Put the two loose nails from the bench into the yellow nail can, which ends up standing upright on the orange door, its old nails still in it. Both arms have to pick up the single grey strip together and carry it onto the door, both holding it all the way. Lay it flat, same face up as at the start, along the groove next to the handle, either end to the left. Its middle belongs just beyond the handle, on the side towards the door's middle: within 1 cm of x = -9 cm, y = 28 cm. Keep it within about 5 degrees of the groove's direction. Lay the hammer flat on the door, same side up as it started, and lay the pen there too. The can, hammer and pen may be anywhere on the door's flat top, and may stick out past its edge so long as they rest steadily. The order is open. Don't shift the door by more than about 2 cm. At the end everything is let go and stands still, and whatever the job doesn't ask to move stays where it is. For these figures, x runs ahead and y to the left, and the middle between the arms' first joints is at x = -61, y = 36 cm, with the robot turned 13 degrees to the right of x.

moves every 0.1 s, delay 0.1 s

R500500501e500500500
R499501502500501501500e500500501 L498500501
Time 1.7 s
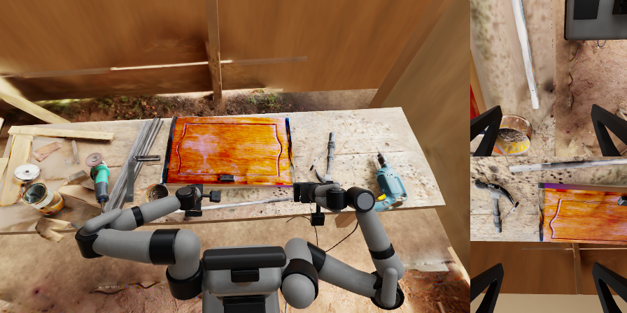C559 R562722348500583556400502497089e603717264 L453769350500600502503502400089e399683294

R500502505499503503500e501501503 L498500501
R501503509498505505500e502501505 L498500501
R502502513498506507500e502501507 L498499502
R502503515498507508500e502501509 L498500502
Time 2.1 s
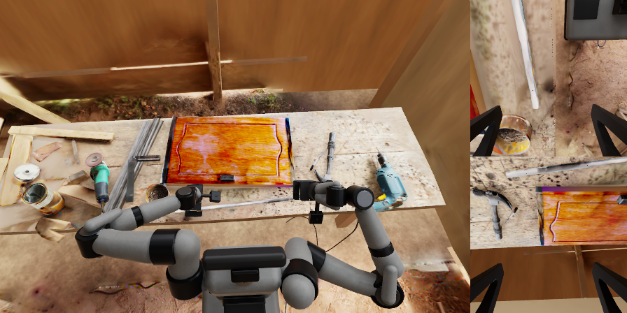C559 R562724350498585552400497502089e604717265 L453769350500600502503502400089e399683294

R502504518497509509500e502501510
R501505520497510510500e503501511
R502505522496511511500e503501512
R502507523496512512500e503501513
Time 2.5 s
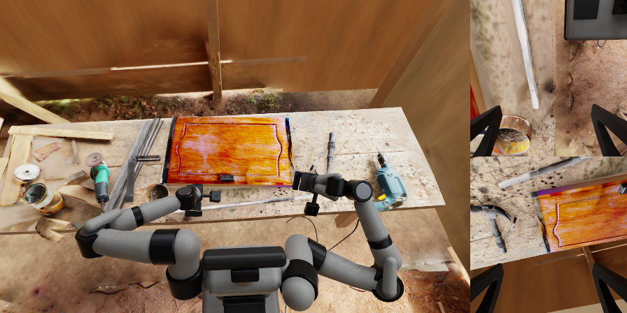C559 R562728357494588546402485516089e605718269 L453769350500600502503502400089e399683294

R502508525496513512500e502501513
R501510525495513513500e502501514
R501511526494514512500e502501516
R500513526494515511500e502500516
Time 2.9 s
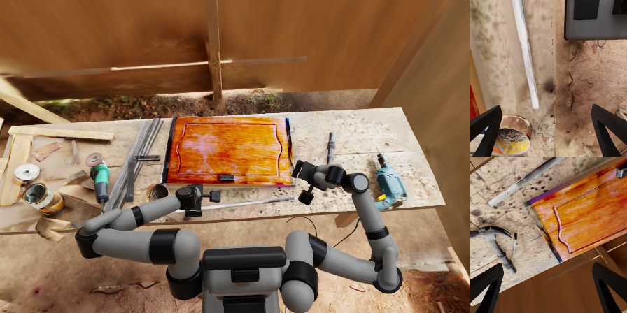C559 R562734366486591538411472537089e606718275 L453769350500600502503502400089e399683294

R499514526494515511500e502499516
R498516525494515510500e501499516
R497518524493515509500e501499517
R496519522493515508500e500498517
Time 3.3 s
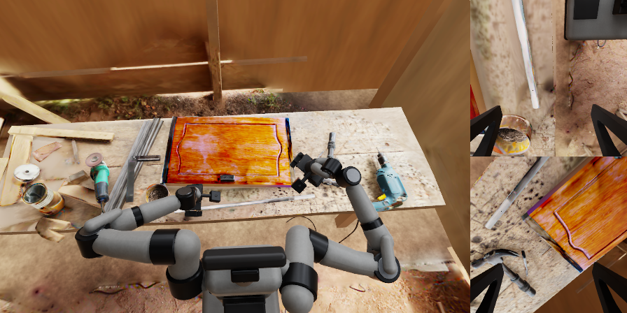C559 R562744375481594529427467559089e606718281 L453769350500600502503502400089e399683294

R496520520493515507500e500497516
R495521517493515505500e500496515
R494522514493515503500e499495515
R494522512494514502500e499495515
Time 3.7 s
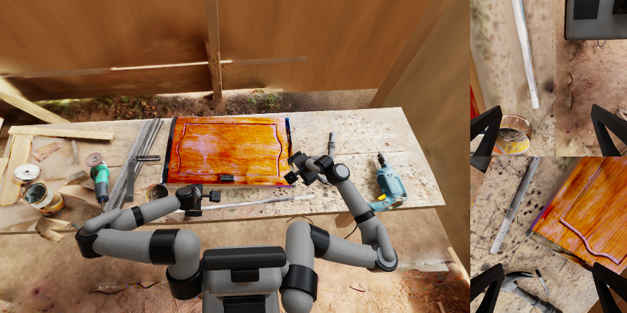C559 R560756381479596519445472579089e606717287 L453769350500600502503502400089e399683294

R494522509494513501500e498494514
R495522506494513500500e498494513
R495521504495512499500e498494512
R496519502496511497500e498493512
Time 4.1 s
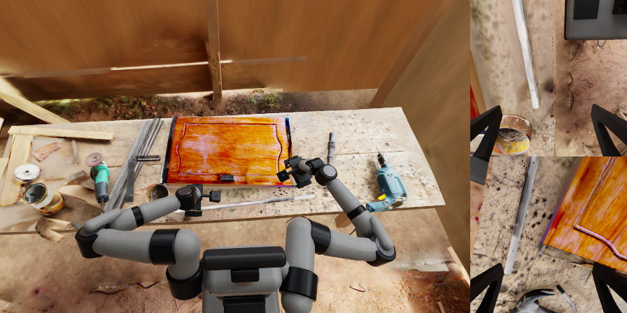C559 R558768381481598510462483591089e605715292 L453769350500600502503502400089e399683294

R496518499496510496500e498493511
R497516498497509496500e497493510
R499514497498508495500e498493508
R500513495498508495500e498494507
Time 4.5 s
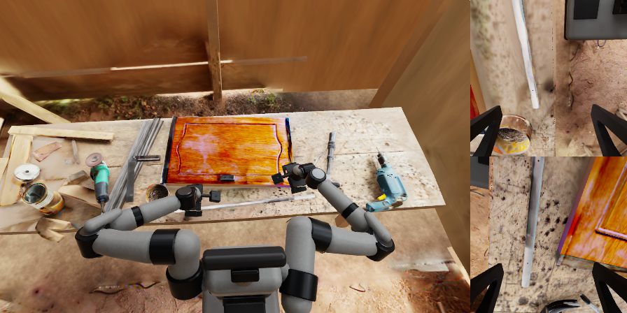C559 R557778378488599503475494597089e604712296 L453769350500600502503502400089e399683294

R500511495498507495500e498494507
R501509496499505495500e498494506
R501506497500504495500e498495505
R501504498501504496500e499495504
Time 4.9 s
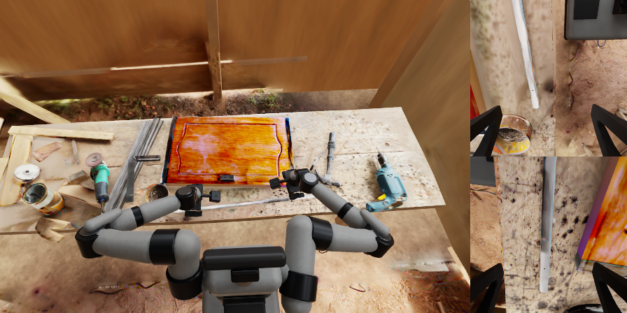C559 R558785373496600498484501599089e603710298 L453769350500600502503502400089e399683294

R501503499501503497500e499496503
R501501501502502498500e499497502
R500499503e499498501
R499498503e500499501
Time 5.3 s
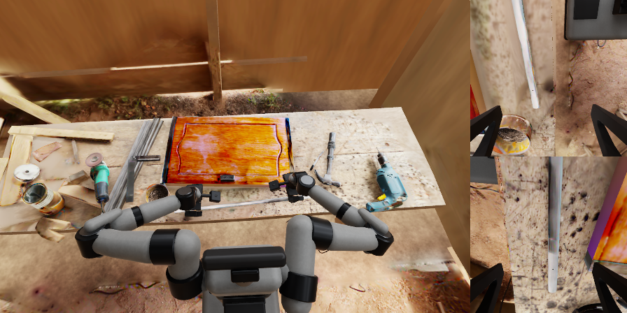C559 R558787371499600497488503599089e603709299 L453769350500600502503502400089e399683294

R499497504
R500496504
R500496504
R499497505
R499498503
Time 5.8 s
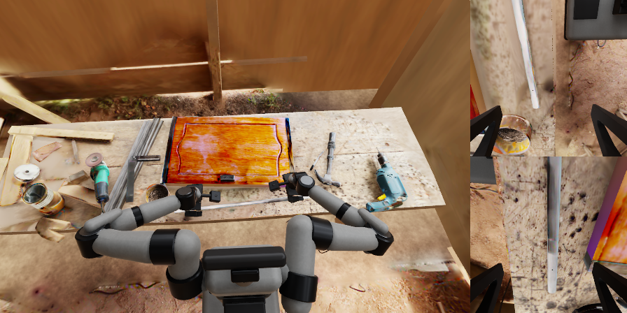C559 R558787371499600498488502599089e603709299 L453769350500600502503502400089e399683294

R500498502
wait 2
L503504502
L505509505500499500500
L511519512499497500500
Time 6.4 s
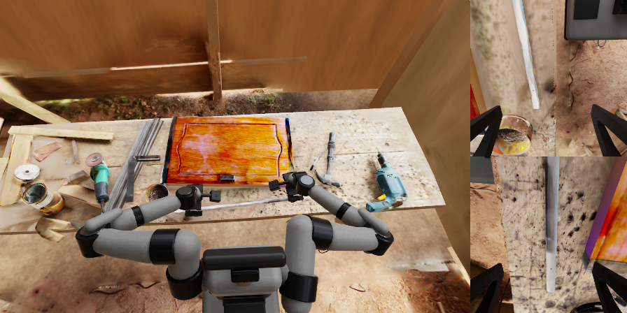C559 R558787371499600498488501599089e603709299 L454770350500600502503502400089e400684295

L514524515499496499500
L514518512e511515520
L512515509500498499500e510510516
L509513510
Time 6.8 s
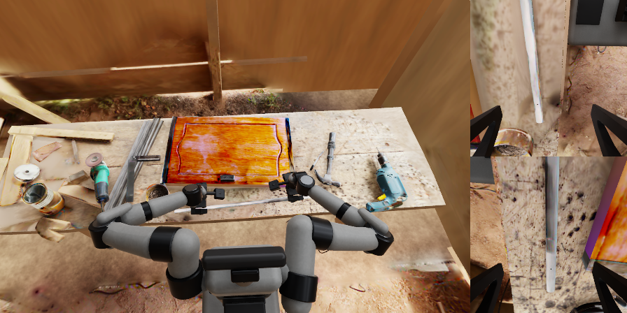C559 R558787371499600498488501599089e603709299 L457778354500600500508500400089e402692302

L510511511501498500500
L508510507
L507509505
L505506504
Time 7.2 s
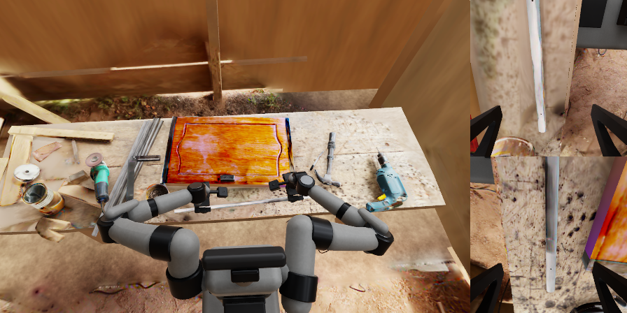C559 R558787371499600499488501599089e603709299 L460782358500600500510500400089e405695306

L503504505500499500500
L502504505
L503505504
L504505502500499500500
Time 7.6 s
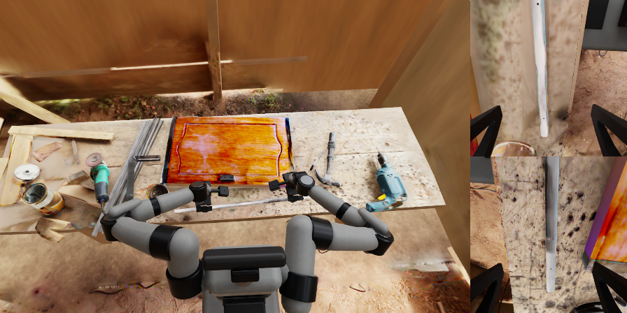C559 R558787372499600499488501599089e603709299 L461784359500600500510500401089e406697308

L503505503
L502503503
L501502502
hold
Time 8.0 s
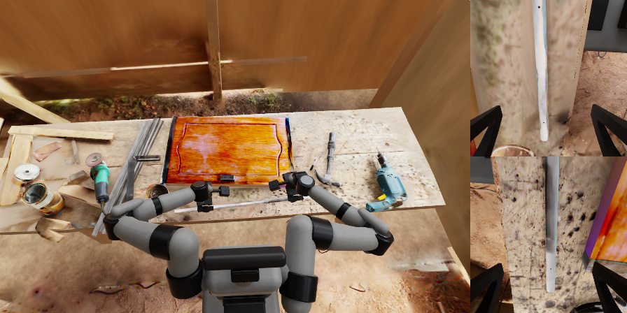C559 R558787372499600499488501599089e603709299 L462786360500600499511499401089e407699309

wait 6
R499503500499500499494 L501503501500499500494
R499506501499500499494 L501506501500500500494
R497514500499500500479 L501513501500500500479
R498521498499500501483 L502519501500500499483
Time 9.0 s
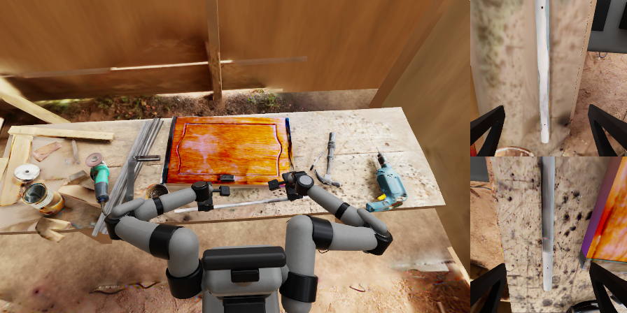C559 R558787373501600500488500599079e602710300 L462787361500600500512500401078e408701310

R497525498499500501473 L504524500500501499473
R495528497498500501482 L505526500500501499483
R495530498498500501482 L505527500500501499483
R495531499499500501493 L504530499499501499493
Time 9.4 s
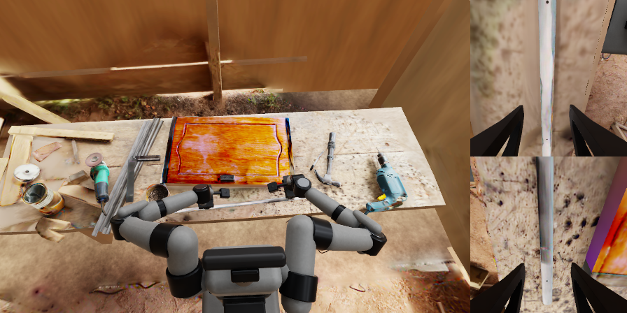C559 R558796373501600500489500599044e600715300 L461797362499600501513501401044e409706310

R496528497 L504525500499501499495
R496525496 L504520500
R497516497 L504512500
R498511497 L503507500
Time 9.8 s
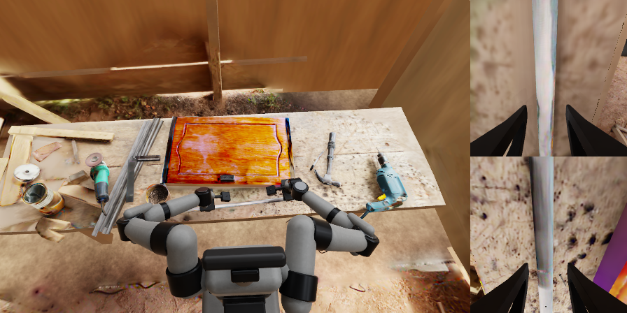C559 R557805374501600499489501599038e598721300 L462806362500600499513499401038e411712311

R498507497 L503503500
R499506498 L503502501
R499505497499499500462 L502501500501501499462
R499504497499499500462 L502500500501501500462
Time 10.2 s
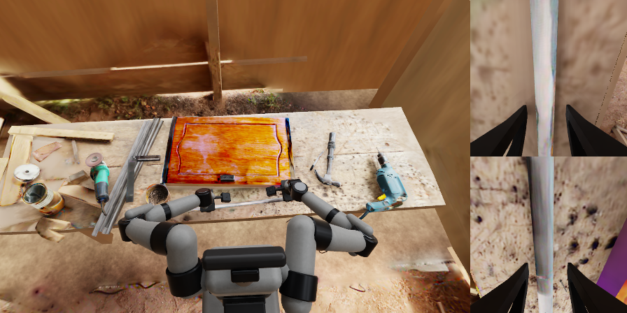C559 R557806374501600500489500599031e597722300 L462807362500600500513500401031e412713311

R498503497499499500476 L501500500500501500477
R498503497499500501483 L501500500500501500483
R498503497499500501483 L502500499500501499483
R499503497499500500483 L502500500500501499483
R499494498 L500492500
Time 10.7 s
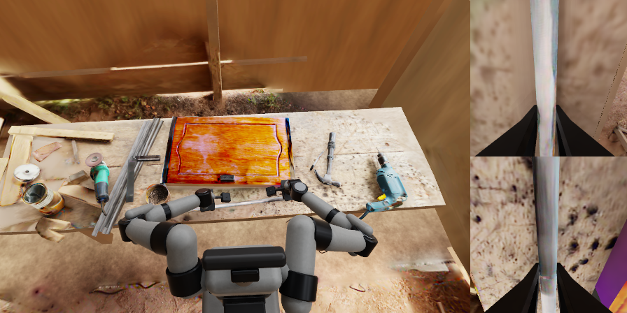C559 R557807374501600500489500599017e597722300 L462808362500600500513501401017e411713311

R499486497 L500483499
R500469498 L502467499
R500456499 L503456500
R501459503 L504459503
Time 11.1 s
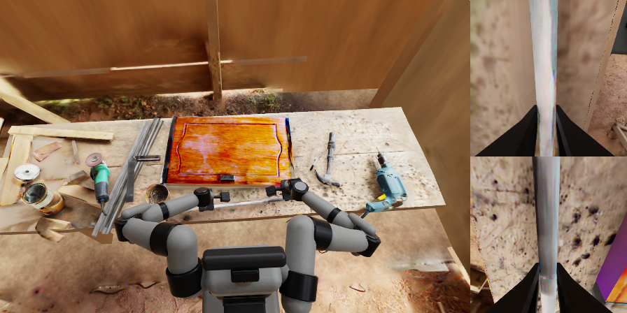C559 R557801372501600498489502599017e599719300 L461801361500600500512500401017e410709310

R501471501 L502469503
R500485500 L500486499
R500493499 L501494498
R501497499 L501498498
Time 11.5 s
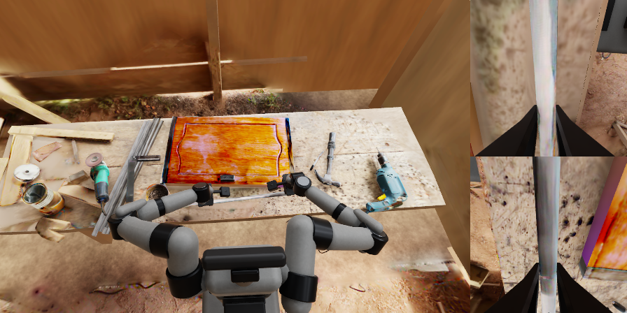C559 R557791373501600500488501599017e601713300 L462791362500600501512501401017e408703310

R500497500 L501498498
R500497500 L501498498
R501497500 L501498498
R500497500 L502498499
R499498500 L502499500
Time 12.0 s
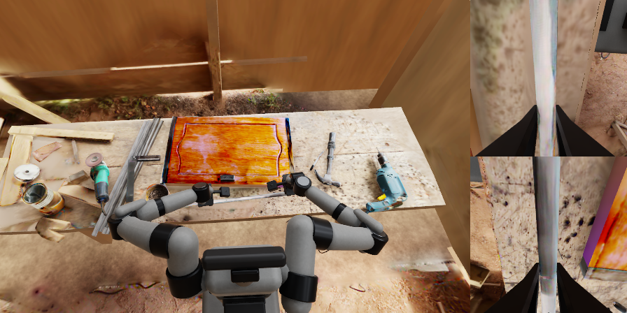C559 R557791373501600499488501599017e601713300 L462791361500600500512500401017e408703310

hold
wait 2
R498500504 L498500506
R495500508 L496500512
R488499518501502501490 L490499525500502500490
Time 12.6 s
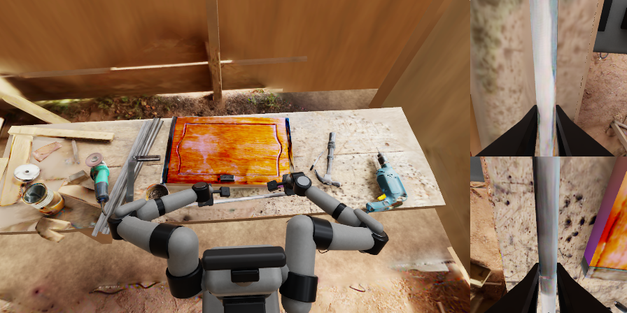C559 R557790373501600498489502599017e600713301 L462791362500600500512500401017e408703310

R483500523 L486499533500503500490
R484500519501502501490 L488499526
R484499519 L488500526501502501490
R485501521500503500490e485504521 L485501530501503501490
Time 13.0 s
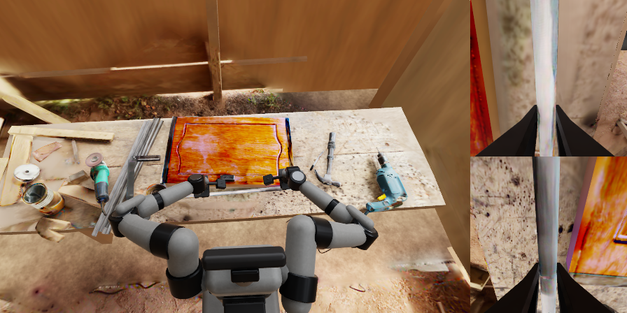C559 R553790380501600498492502600017e596718306 L457791372501600499509499400017e410701312

R482499524e484502522 L486500532501503500490
R482497525502502500490 L485499533501502501490
R482498526502502500490 L484499534501503501490
R481499522501502500490 L486501529
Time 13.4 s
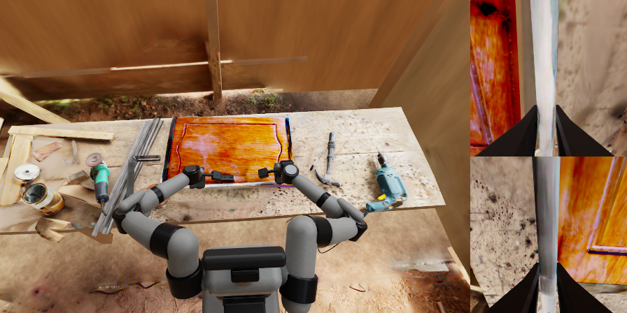C559 R547791388501600498496502600017e590719313 L451791384501600499505499400017e412702315

R481499523501502501490 L486501530501503500490
R482499524e479496523 L484502533
R482499523500502500490e480493522 L487502529500502500490
R485502520 L489506525500502501490
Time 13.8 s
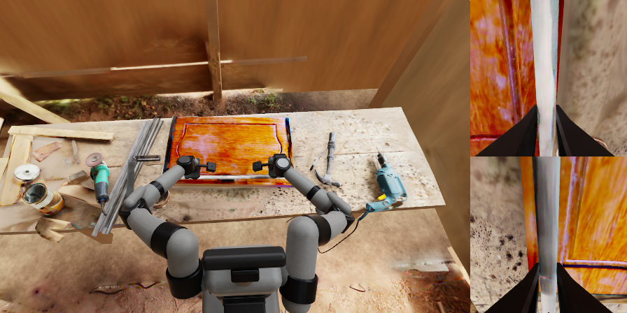C559 R541791397501600499499501600017e582721320 L445790396501600500502500400017e416703319

R486506518501501500490 L489510520
R487508513 L491512515500502501490
R491509509 L495513510
R494510506e492499506 L497515504
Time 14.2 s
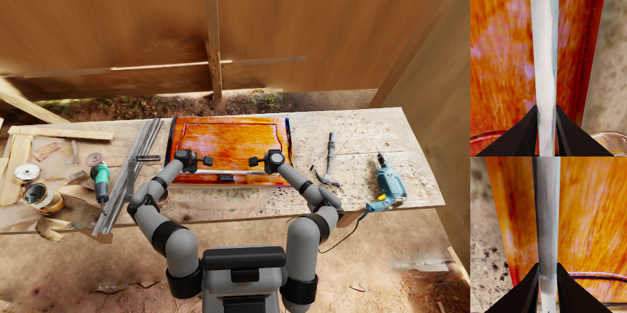C559 R538793403501600499502501600017e575721325 L441792404500600501499501400017e420706323

R495511503e494498505 L498515502
R495510501500500500490 L498513502
R496505503 L498508503
R496504503 L498508501
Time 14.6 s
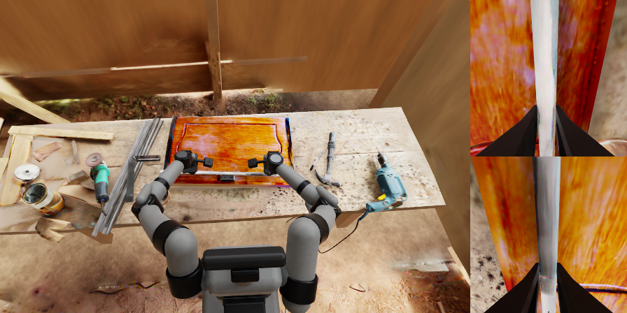C559 R537798403501600498503502600017e573722326 L441796405500600499499499400017e423709324

R496504503 L497507502
R496505503 L498509501
R496505503 L498509501
R496504501 L499508500
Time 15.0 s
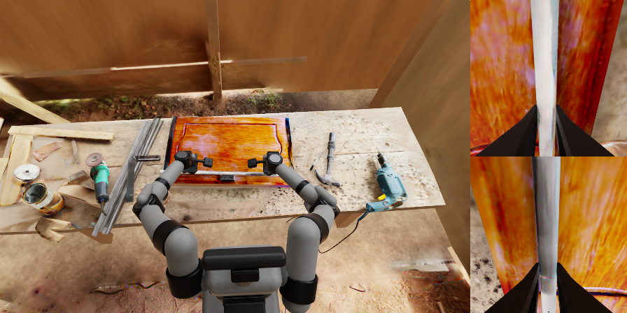C559 R537798403501600498503502600017e572722327 L441798405500600500499500400017e423709325

R496505501 L499507499
R496505500 L498508499
R496505500501499501515 L497508499500500500514
R496505500501499501515 L498506499500500500514
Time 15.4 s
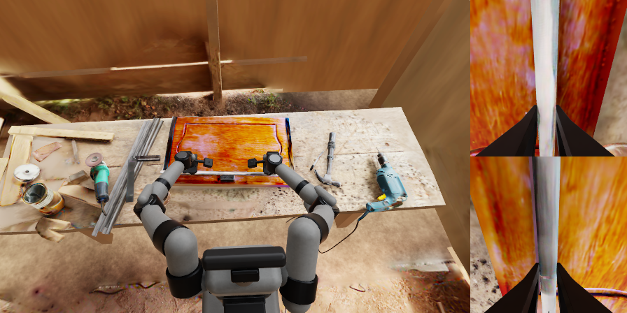C559 R537799404502600499502501600017e572722327 L441799406501600500499500400017e424710325

R496505499500499501513 L499505499500500501513
R499502501 L496504499
L495504499
L494503499
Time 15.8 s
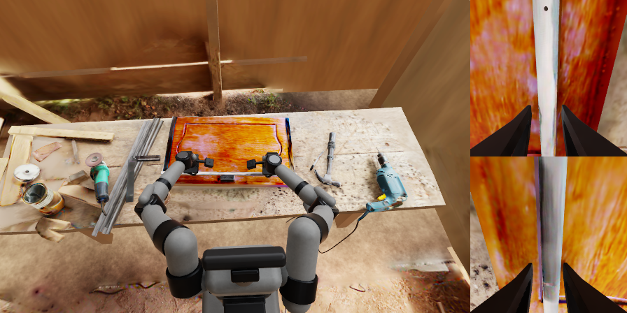C559 R536800403500600498502502600030e572723327 L442799406501600500498500400030e424710325

L495503499
L497502499
L498501500
hold
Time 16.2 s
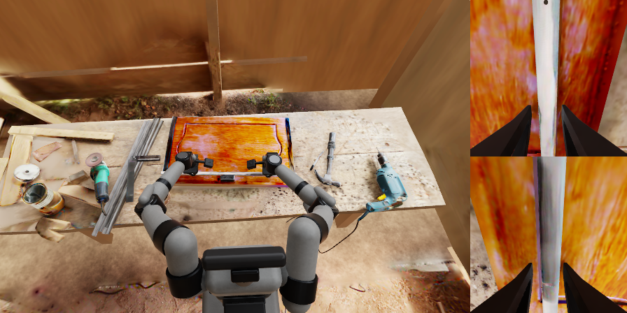C559 R536800403500600498501502600030e572723327 L441799406501600500499500400030e424710325

hold
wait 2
R500493500 L500498500
R501486500501501500500 L500496500
R507481499502505501500 L500492499
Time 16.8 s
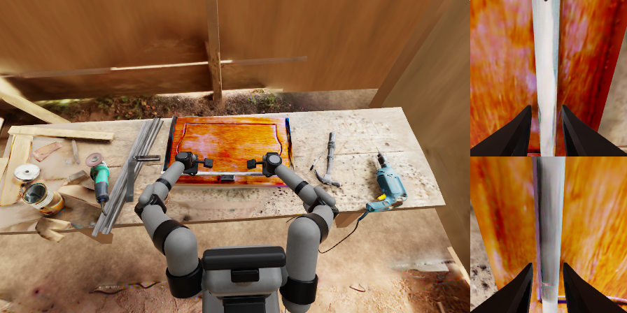C559 R535800403500600499501501600030e572723326 L441800406500600500499500400030e424710325

R516477500502509501500 L499490498
R527487499503514502500 L495489496500499498500
R531493500505517503500 L493486496500498498500
R533500499506518503500 L489485492500497498500
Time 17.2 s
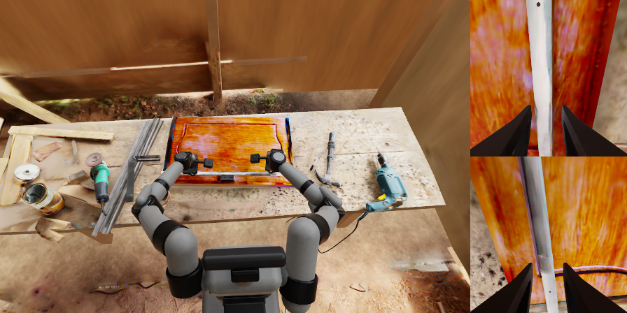C559 R540791406497600505515496599030e577721324 L441797404502600501498501400030e421709323

R532506494504518504500 L488486490500497497500
R531505495504518504500 L485488487500496496500
R531502498505519504500 L482490486501495496500
R530503497505519504505 L480494482501494496500
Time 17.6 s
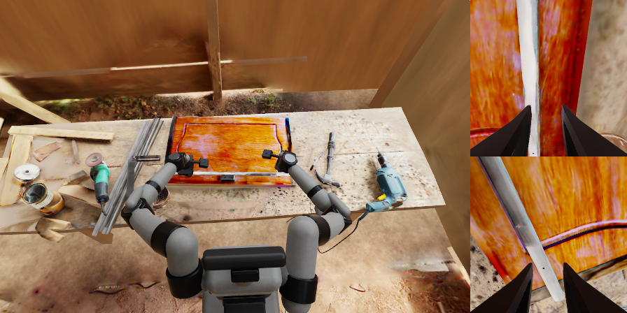C559 R552791407493599515540489591030e582725319 L437792400507600502502501400030e415705319

R530504496505518504505 L479496481500494495500
R530504495504518504500 L478499479500494495500
R530504496504518504500 L478500478500495494500
R528504497505518504500 L480498479500495494505
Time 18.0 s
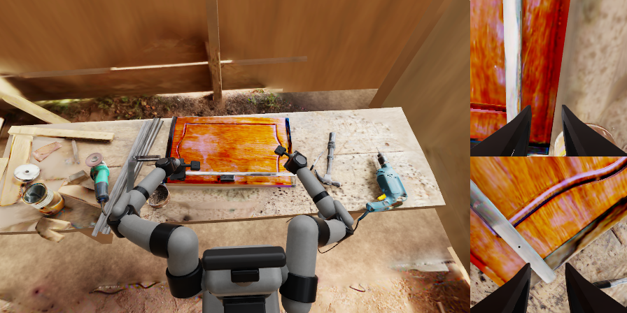C559 R564790408492596525563485576034e584730313 L430790393513599504510503401030e408701311

R527504497505518504500 L480498479500495494505
R525504497505518505500 L481496480501495494500
R522503498505517505500 L481496480501495494500
R523503498505517505500 L480497480500494494500
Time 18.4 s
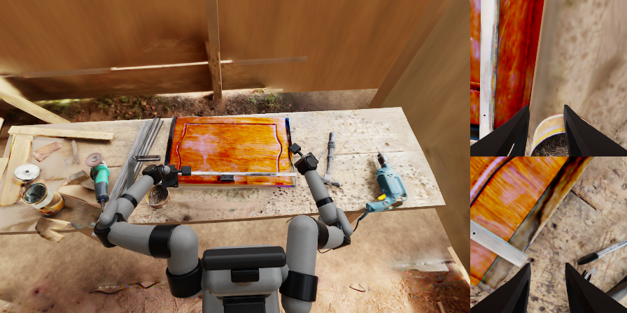C559 R578790409496593535582483555034e583737309 L423790385521598506517503401034e402698303

R523503498506518505500 L480497480500495494500
R524503499506518505505 L481497480501495494500
R522504499505517506505 L481497481501495494500
R523503500505517506500 L481497480500495494500
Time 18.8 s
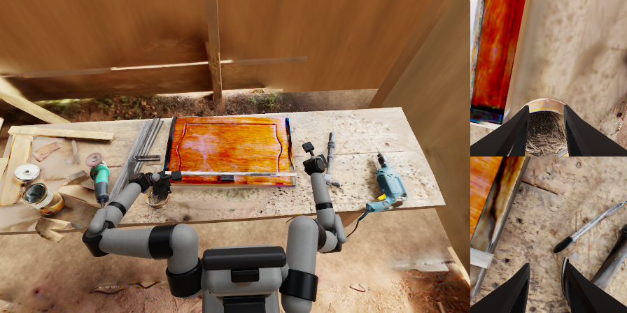C559 R589789410500589545594484531037e578744307 L416789377528596509524503403034e398693296

R525503499505518506500 L482497480500495494500
R523503499506518506500 L482496481501495494505
R523503500506518505500 L483496481501495494505
R521503500505517505500 L485497483500495495500
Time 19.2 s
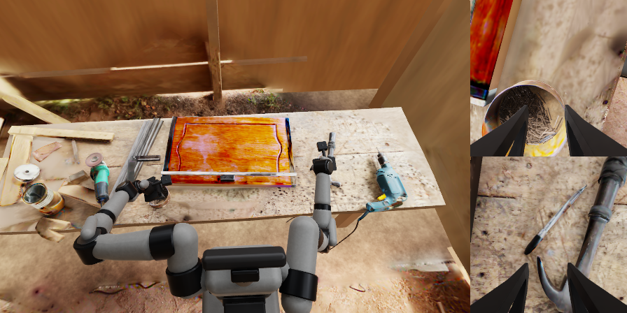C559 R601788410507585552599489505038e571748308 L409787370535593513530502405037e396689290

R518502502505514505500 L488499485500496497500
R513497505505510503500 L493499490500498497500
R511496505504508502500 L495499493
R508498503503507502500 L497499495500499498500
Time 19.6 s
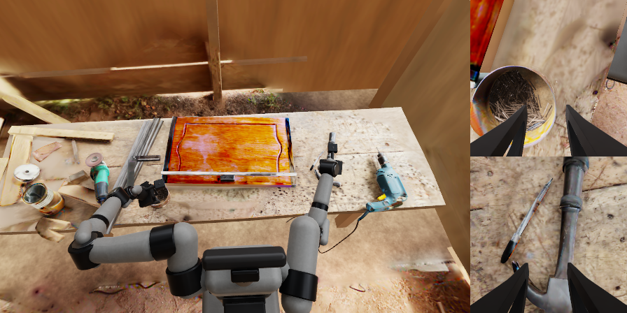C559 R609790410513583554599495485038e565749311 L405787365538591515534501406038e395687287

R509498502503507502500 L496499495
R506497503502505502500 L496499495500498498500
R504498503502504502500 L497499497
R503497503502503501500 L498500497
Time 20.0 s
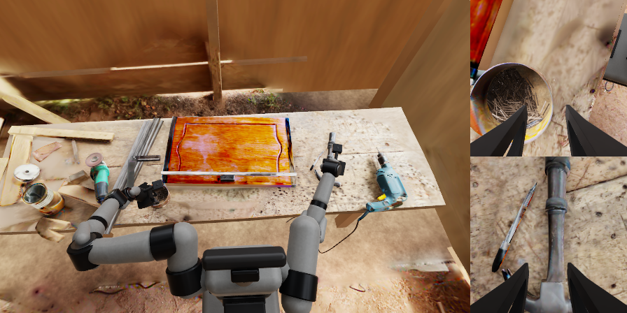C559 R613790410516582555597497476038e562748314 L404786364540590516535501406038e395686286

R503498502502503501505 L498500497
R503499502501502501505 L499499497
R504498502501503501500 L498499497500499498500
R504497503502503501500 L498499498
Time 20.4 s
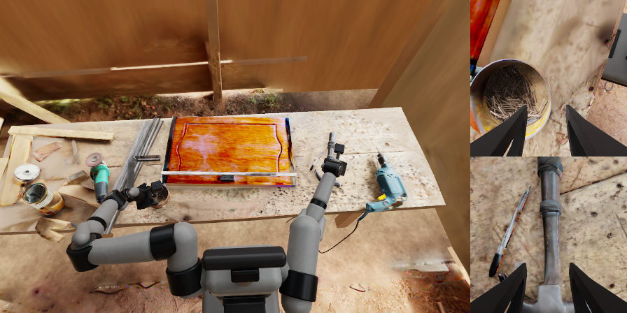C559 R615790410518581556596499472042e561748315 L404786363540590516535501406038e395686286

R501497503 L498499498
R499499502
R499499501
hold
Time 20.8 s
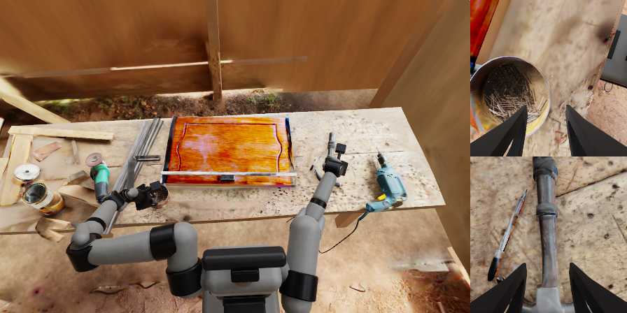C559 R616790411518580556595500469042e560747316 L403787363540590516536501407038e395686286

L501499500
hold
hold
R501505504 L502505500
R502510507500498500500 L504511500
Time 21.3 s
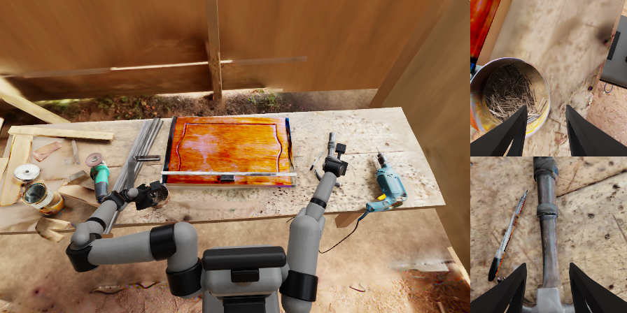C559 R616790411518580557595500470042e560747316 L403786363541590517536501407038e395686286

R504520509 L506523500
R504526511500498500500 L509531502
R504527507 L509532501
R502523505 L507527502
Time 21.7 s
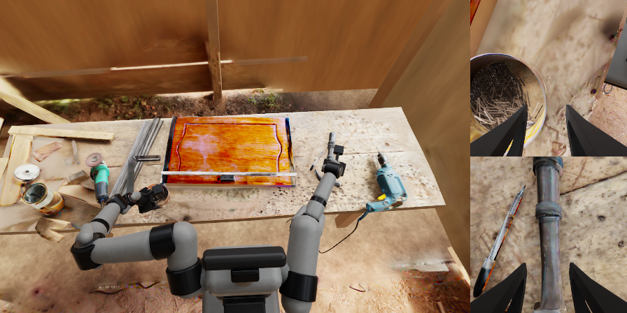C559 R616799414516581557596501472042e561744319 L404795362541590516537499407038e395691288

R502514503 L503516503
R501507502 L503510502
R501501501500499499460 L502504503501500500462
R501498501500499499460 L502502503501500501462
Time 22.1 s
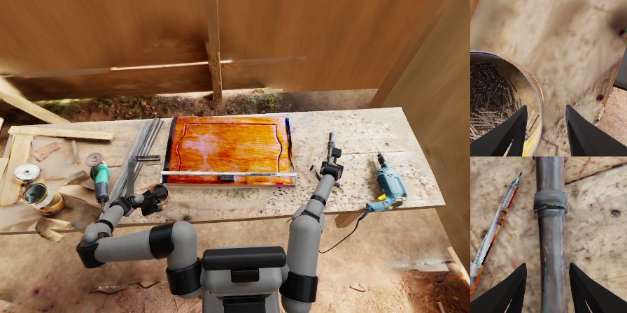C559 R616805415516581557596501472035e561742321 L405801362541590516537499407031e395695289

R500499500500500500472 L502501503501500501476
R501500500500500500472 L502501502500501500495
R500500501500500500472 L501500503501501500495
L502501501500501500495
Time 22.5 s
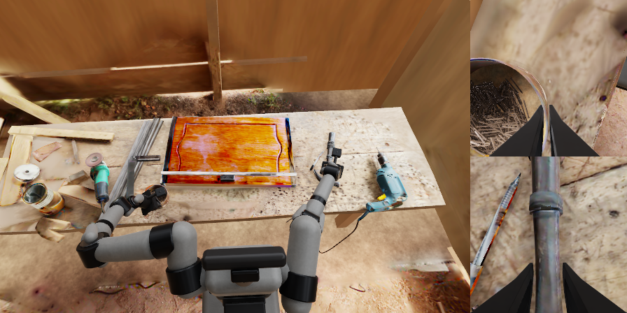C559 R617805415516581557596500472029e561742321 L405801362541590517537500407005e395696289

R500492500 L501495500
R499485499 L500487500
R500473497 L498472500
R500461500 L494458501
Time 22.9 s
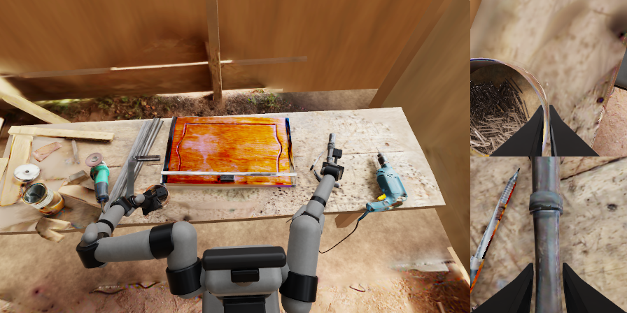C559 R616804413515582555596502471029e561743320 L407800361542589515536499407005e395694289

R501460503503499498490 L489459504
R503468503502499498490 L489468503
R505483500 L495485500
R505491501 L498493500
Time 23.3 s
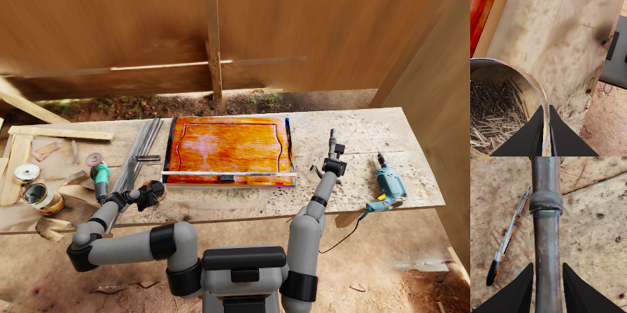C559 R615793412514582556596502472029e561746318 L405788362541590516536500407005e395686286

R504492503 L498496500
R503491504 L498496500
R503491504 L498496500
R503491504 L498496500
